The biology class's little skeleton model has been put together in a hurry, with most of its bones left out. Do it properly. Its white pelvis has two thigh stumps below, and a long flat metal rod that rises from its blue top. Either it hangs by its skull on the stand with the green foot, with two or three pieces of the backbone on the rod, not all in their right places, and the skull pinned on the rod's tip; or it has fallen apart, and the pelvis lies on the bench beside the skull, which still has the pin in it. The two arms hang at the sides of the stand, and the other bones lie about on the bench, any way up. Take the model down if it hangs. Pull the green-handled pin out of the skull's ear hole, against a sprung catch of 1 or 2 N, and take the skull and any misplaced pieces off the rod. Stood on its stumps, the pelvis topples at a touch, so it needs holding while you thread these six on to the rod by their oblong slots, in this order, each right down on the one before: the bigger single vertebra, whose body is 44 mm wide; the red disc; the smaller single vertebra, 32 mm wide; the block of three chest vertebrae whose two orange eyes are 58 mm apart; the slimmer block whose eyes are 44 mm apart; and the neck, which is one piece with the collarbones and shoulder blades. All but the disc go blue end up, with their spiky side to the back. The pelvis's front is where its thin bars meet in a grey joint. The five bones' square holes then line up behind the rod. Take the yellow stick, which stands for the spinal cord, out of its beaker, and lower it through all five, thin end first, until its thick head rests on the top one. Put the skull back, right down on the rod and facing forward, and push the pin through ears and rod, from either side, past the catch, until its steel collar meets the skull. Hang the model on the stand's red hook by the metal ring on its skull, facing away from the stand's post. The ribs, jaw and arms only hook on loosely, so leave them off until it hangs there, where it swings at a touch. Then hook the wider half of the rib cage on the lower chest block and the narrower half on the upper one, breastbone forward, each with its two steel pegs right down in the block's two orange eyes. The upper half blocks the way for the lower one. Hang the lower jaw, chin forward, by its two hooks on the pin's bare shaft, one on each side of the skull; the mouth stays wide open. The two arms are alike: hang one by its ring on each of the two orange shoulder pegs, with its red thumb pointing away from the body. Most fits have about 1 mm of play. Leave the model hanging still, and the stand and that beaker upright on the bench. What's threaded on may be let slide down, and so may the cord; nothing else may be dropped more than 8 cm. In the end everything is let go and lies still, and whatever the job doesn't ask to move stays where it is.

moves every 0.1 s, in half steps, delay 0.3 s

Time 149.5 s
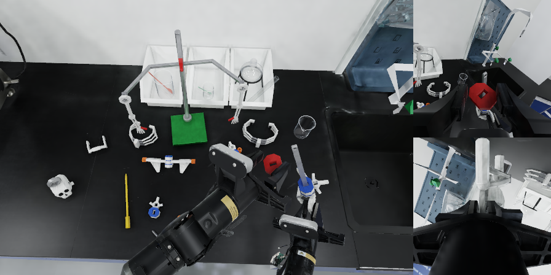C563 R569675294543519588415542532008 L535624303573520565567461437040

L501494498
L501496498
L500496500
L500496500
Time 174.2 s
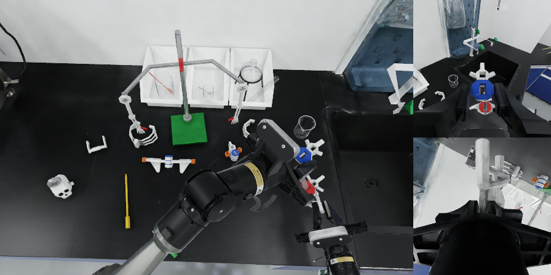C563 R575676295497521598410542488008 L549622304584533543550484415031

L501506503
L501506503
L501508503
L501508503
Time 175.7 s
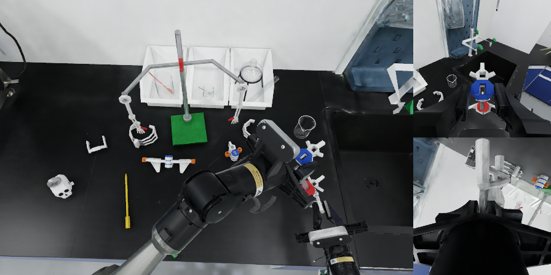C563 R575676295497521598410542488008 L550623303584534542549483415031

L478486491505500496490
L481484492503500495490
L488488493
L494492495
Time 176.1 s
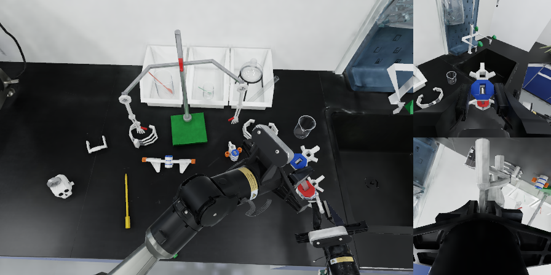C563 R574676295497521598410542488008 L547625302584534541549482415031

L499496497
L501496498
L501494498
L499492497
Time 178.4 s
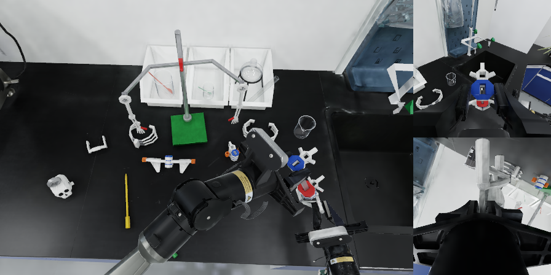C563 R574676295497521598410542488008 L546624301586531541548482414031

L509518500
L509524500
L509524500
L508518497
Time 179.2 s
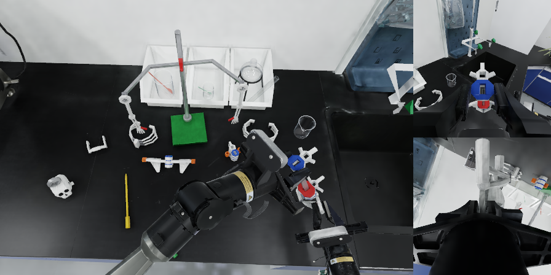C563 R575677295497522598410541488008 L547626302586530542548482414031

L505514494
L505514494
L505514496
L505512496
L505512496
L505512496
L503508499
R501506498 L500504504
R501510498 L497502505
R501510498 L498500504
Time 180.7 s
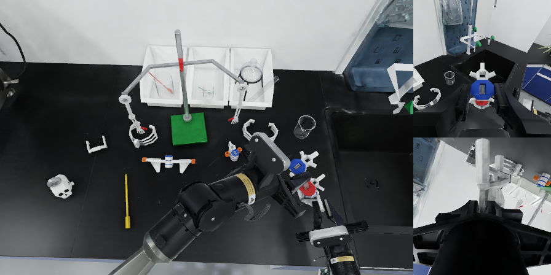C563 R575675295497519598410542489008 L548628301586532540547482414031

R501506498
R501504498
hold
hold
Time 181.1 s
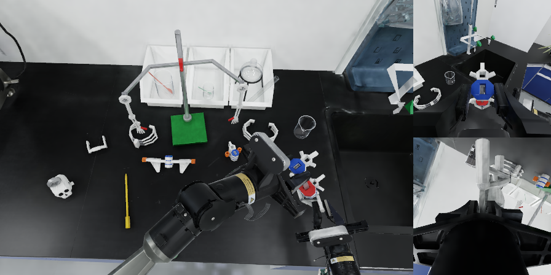C563 R575676295497520598410542488008 L548628301586532541548482414031

L504502502
L507506504
L507506504
L507508504
L508506502
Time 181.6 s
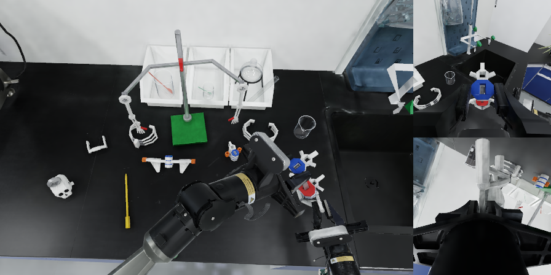C563 R575676295497520598410542488008 L548628301586532541548482414031

L506502501
L506502501
L504502500
L504500500
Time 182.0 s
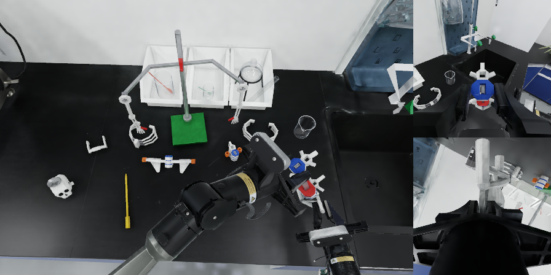C563 R575676295497521598410542488008 L548629302585532541548482414031

R497496501 L504500500
R497496501 L504500500
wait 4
L500500500502500501525
L500500500502500501525
L500500500502500501520
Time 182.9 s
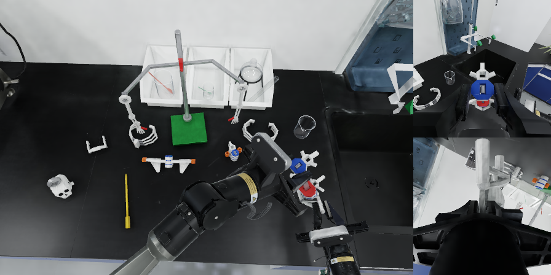C563 R575677295497521598410541488008 L549630302585532541548482414031

hold
R503504499 L499498497
R503504499 L499498497
L499498497
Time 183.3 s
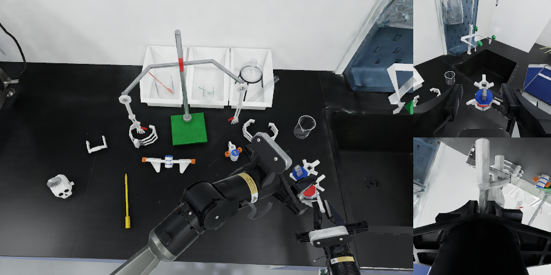C563 R575676295497520598410543489008 L549630302585532541548482414054

hold
hold
hold
hold
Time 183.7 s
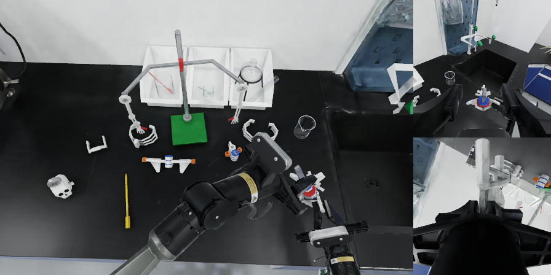C563 R575676295497520598410543488008 L549630302585532541548482414054

L476492490
L453484482
L435486468496498498500
L430486461494498495500
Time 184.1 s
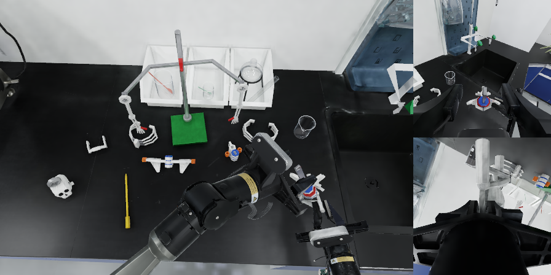C563 R575676295497520598410542488008 L549630302585532541548483414054

L444518461490494493515
L461550463486490493515
L473566470483490493507
L478580473483488498510
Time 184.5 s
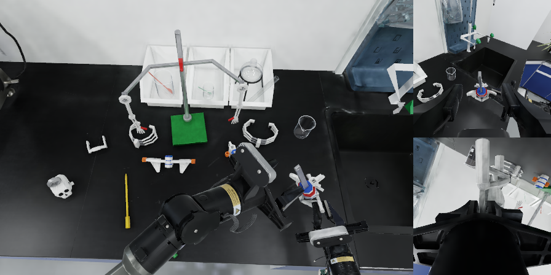C563 R575676295497520598410542488008 L540628295585533540547483414058

L478584477485488499509
L474590480484486501505
L482570486488488501500
L479572489489488503507
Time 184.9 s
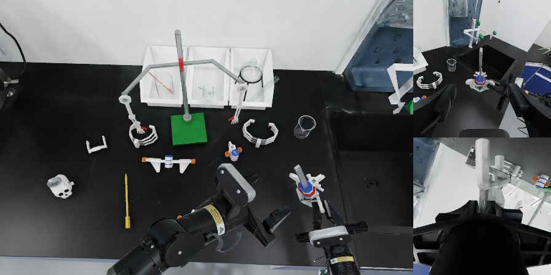C563 R575676295497520598410542488008 L534636289584533544552476418075

L472580490487486507507
L465594489486484509500
L476578490489488508500
L473578490490490511507
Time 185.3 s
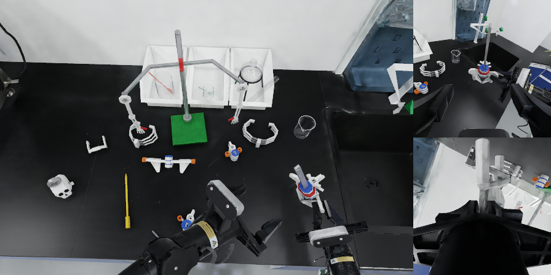C563 R575676295497520598410542488008 L529646286580534549558473423082

L466584491491488513507
L457594491488484514500
L468580492489488512500
L465578493493488514500
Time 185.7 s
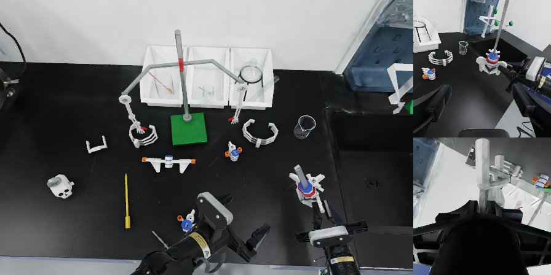C563 R575676295497520598410542488008 L524656285575538553565472429089

L458584489493488517500
L450594487492486520500
L463580489492492519500
L462578491492492519500
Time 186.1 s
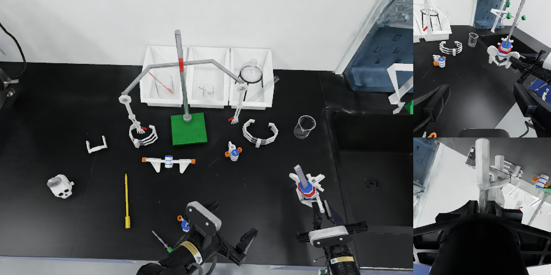C563 R575676295497520598410542488008 L517665284569543559572472436091

L455584487494492520500
L447594485494490524500
L460580486494494520500
L456578488493494521500
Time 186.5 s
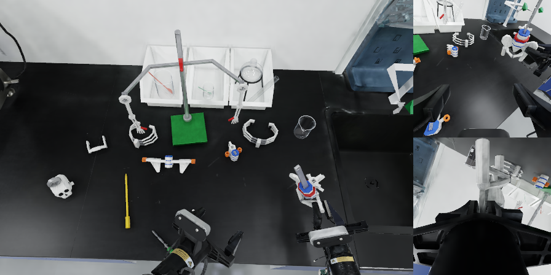C563 R575676295497520598410542488008 L509673283561548564579476443091

L450582487492492523500
L441590487493490526500
L455578487495494522500
L458572489495496522500
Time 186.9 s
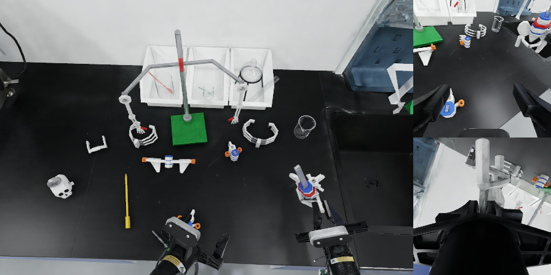C563 R575676295497520598410542488008 L501682282552552568584482449091

L462572491493496521500
L462574491492496523500
L465572493492496523500
L471570491493498521500
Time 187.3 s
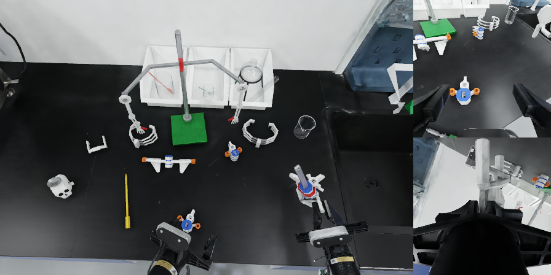C563 R575676295497520598410542488008 L493688281543556571589488455091

L480562492492502519500
L486560493491502518500
L488558496492504516500
L488560498493502517500
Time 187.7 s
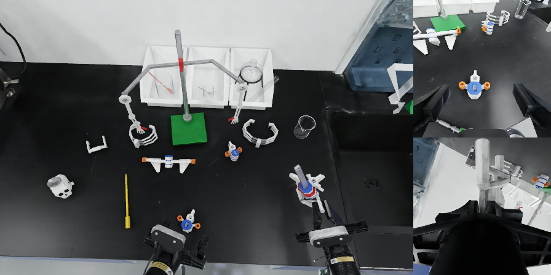C563 R575676295497520598410542488008 L488692282537558573591493460091

L487560500493502517500
L484560501492502519500
L484558501491502518500
L487552500492504516500
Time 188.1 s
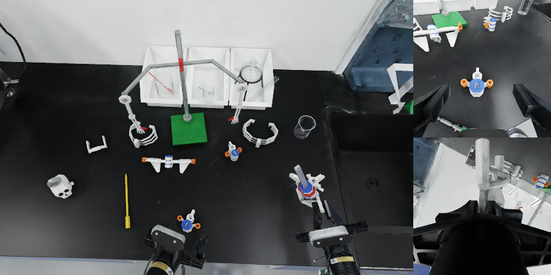C563 R575676295497520598410542488008 L488694282535559573592494460091

L488548496493504514500
L492544494493504512500
L493544492493506512500
L492544494493506512500
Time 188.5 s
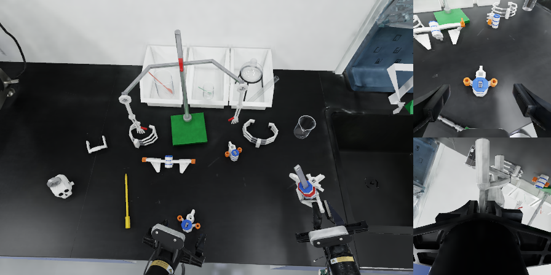C563 R575676295497520598410542488008 L486696283532560573592496462091

L492544494493506512500
L492536494494504511500
L497522494495502506500
L500512496
L499506497
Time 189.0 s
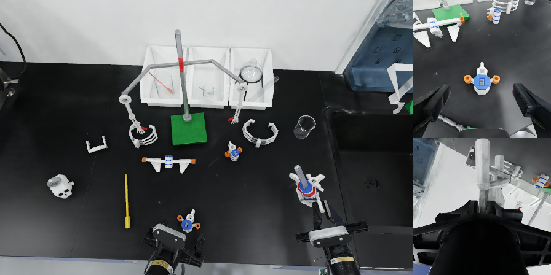C563 R575676295497520598410542488008 L486700283531562572592499461091

hold
hold
hold
L506512514
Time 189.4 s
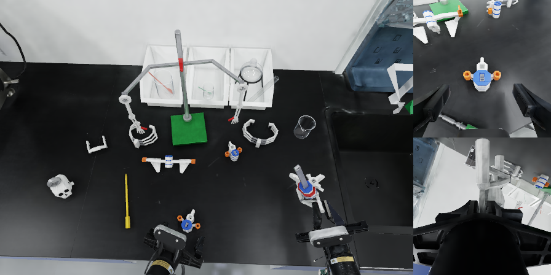C563 R575676295497520598410542488008 L486702282531564571592500460091

L510522523
L515524531
L518510525
L517504523
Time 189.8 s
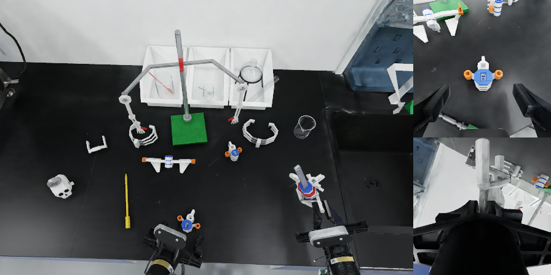C563 R575676295497520598410542488008 L485704283530565570592501460091

L516502522
L516500522
L514498521
L514496521
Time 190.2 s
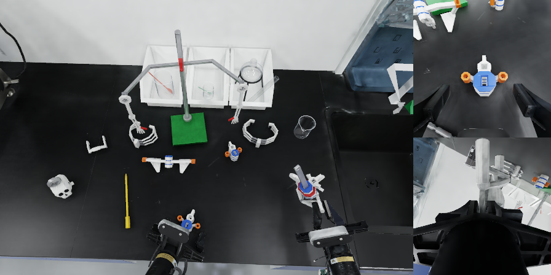C563 R575676295497520598410542488008 L486708286529566570592502460091

L515496519
L515496519
L510496515
L506496510
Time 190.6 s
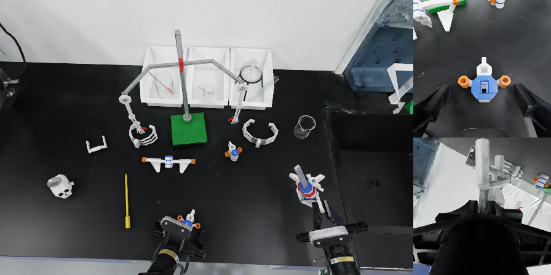C563 R575676295497520598410542488008 L487710288529566569592501460091

L503494506503502499460
L503494506503502499460
L502494505503500499460
L502494505503500499460
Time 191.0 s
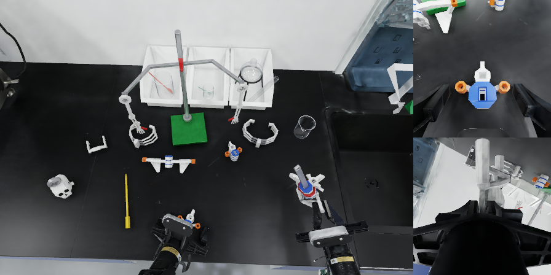C563 R575676295497520598410542488008 L489710290530565570592500460084

L503494504503500499460
L503494504503500499460
L501496503
L501496503
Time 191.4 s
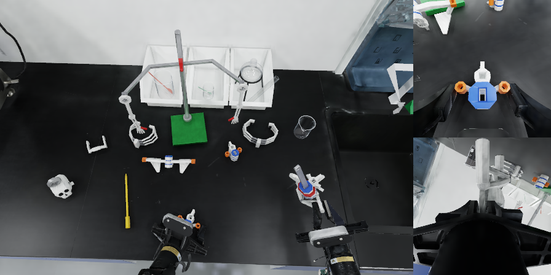C563 R575676295497520598410542488008 L489710290531565570591501459071

L501496503
L501496503
L501496503
hold
hold
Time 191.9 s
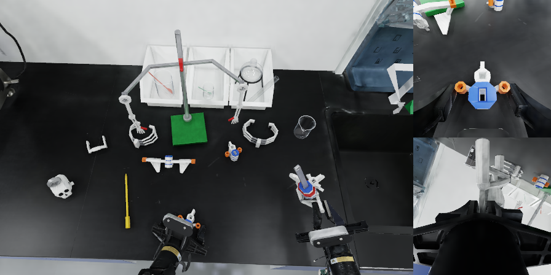C563 R575676295497520598410542488008 L489710290531565570591501459071

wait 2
L499476502
L499456502
L504426502503502495490
L509408500505504487490
L533392502505510478490
L554384504505516473490
L572380504504524471490
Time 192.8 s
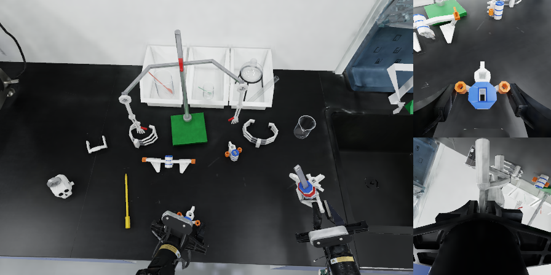C563 R575676295497520598410542488008 L489703291531563571591502459071

L580380503502528470490
L582380498501530471490
L584378495502532474490
L580374490506532476490
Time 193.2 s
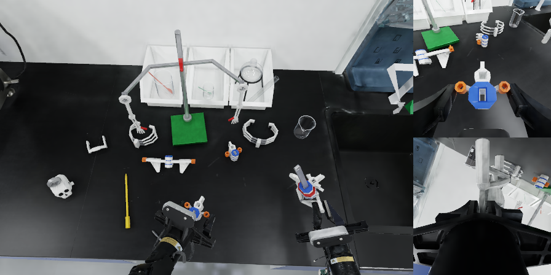C563 R575676295497520598410542488008 L497685294545554571587491452071

L575370485506534476490
L568364482505534478490
L564360477506536480490
L555358473506536485490
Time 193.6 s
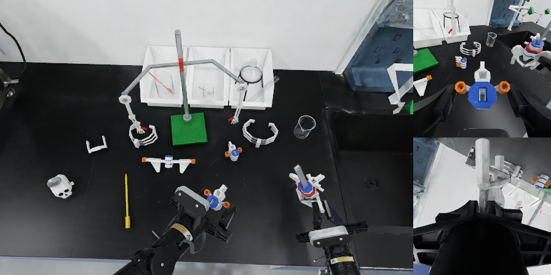C563 R575676295497520598410542488008 L511667296562544565577481439071

L546360468508536489490
L537368465508534493490
L530374464508532497490
L528416467504524500490
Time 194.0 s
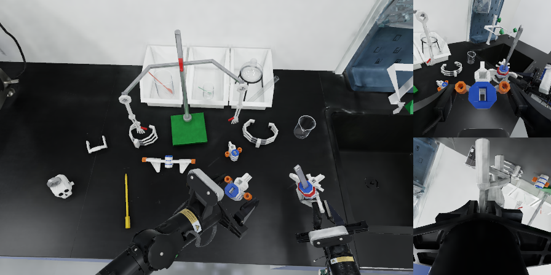C563 R575676295497520598410542488008 L520647296575535556565478427071

L524458472501518503490
L521486477497512501490
L518498482496508500490
L516496483496506495490
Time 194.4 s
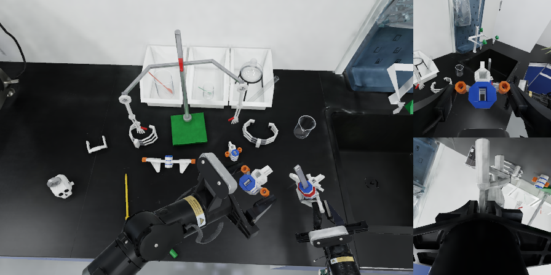C563 R575676295497520598410542488008 L526627293584530545551484416071

L514494482497506494490
L512494481497504494490
L512492481497504492490
L509490482496504491490
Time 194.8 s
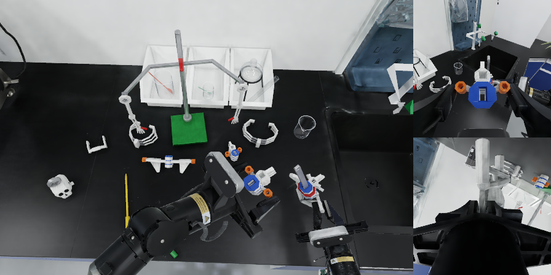C563 R575676295497520598410542488008 L528630293584534543550486415071

L507488483496502491490
L507484483496502491490
L507482483494502490490
L505482482493502492490
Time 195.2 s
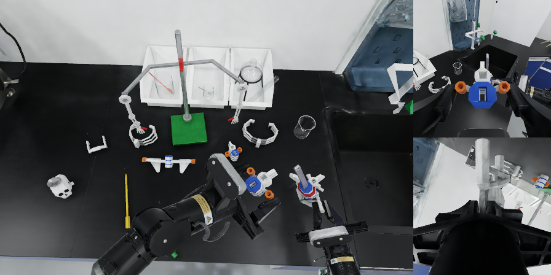C563 R575676295497520598410542488008 L529631293584534543549487414071

L505482482495502493490
L504484484495502493490
L502484488497502494490
L499486493
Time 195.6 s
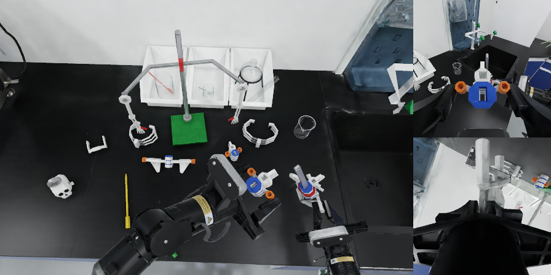C563 R575676295497520598410542488008 L529631293584533543549486414071

L498490495
L497492496
L499496497
hold
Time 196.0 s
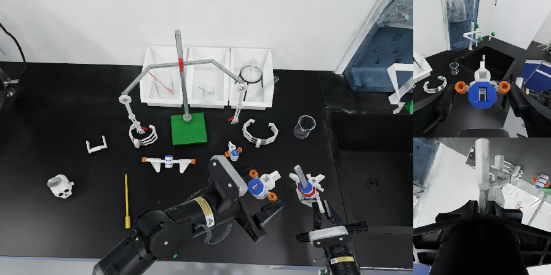C563 R575676295497520598410542488008 L530630292585532542548482414071

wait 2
L513492509
L526484518
L537482524
L540494528
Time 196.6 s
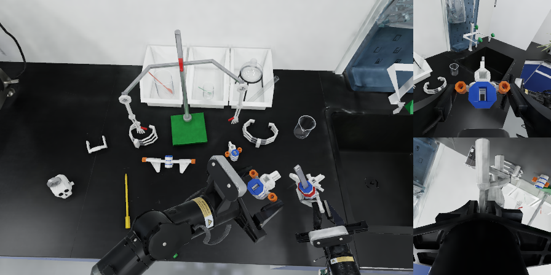C563 R575676295497520598410542488008 L530629291585531542548482414071

L538498527
L535498528
L532494526
L530490525502500501490
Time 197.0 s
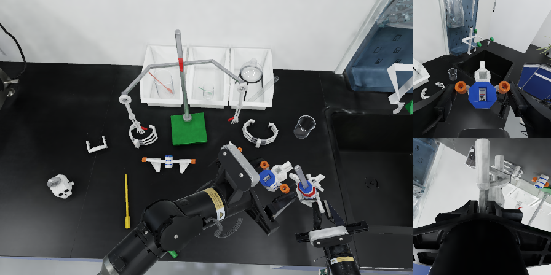C563 R575676295497520598410542488008 L536624294586530541548482414071

L526488523
L525488522
L521488520
L518488516
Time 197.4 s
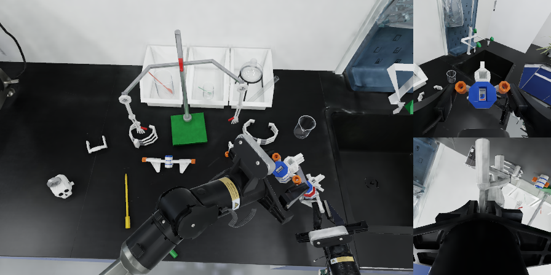C563 R575676295497520598410542488008 L541623298586531540547481414071

L511490513
L510488512
L509486514
L505486512
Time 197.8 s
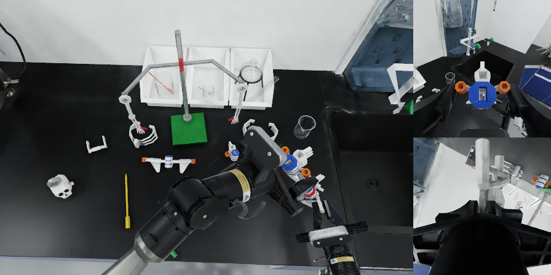C563 R575676295497520598410542488008 L545622300586532540547481414071

L503492508
L502494505
L502496505
L503498506
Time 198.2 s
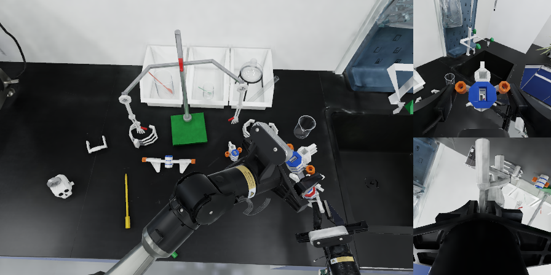C563 R575676295497520598410542488008 L547622302586533540547481414071

L501496507505498498490
L500494509505498498490
L497492510505496498490
L498490508505496498490
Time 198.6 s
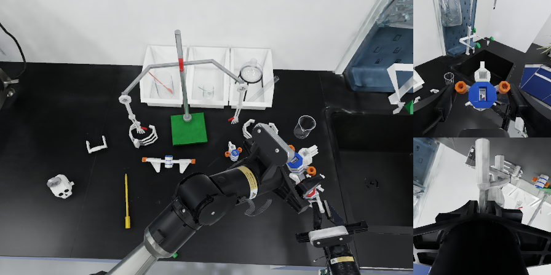C563 R575676295497520598410542488008 L548623301586533539547481414071

L496486507506496497490
L496486507506498497490
L496486507505498496490
L497490505
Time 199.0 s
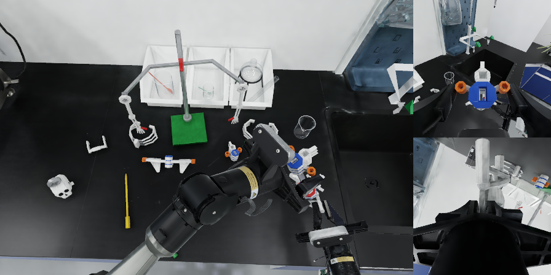C563 R575676295497520598410542488008 L548624302586534539547481414071

L496492503
L496494503
L497496501
hold
